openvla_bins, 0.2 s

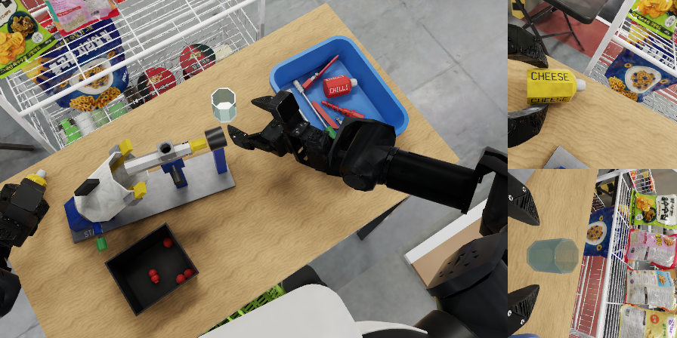R -31 -127 1122, -66 -38 65, 65 -71 26, 79. L -508 56 1098, -17 -38 91, 77 52 36, 46. Camera 1077, 0 -34 -94

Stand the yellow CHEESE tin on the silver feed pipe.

128 128 128 128 128 128 219 127 129 128 128 128 128 5
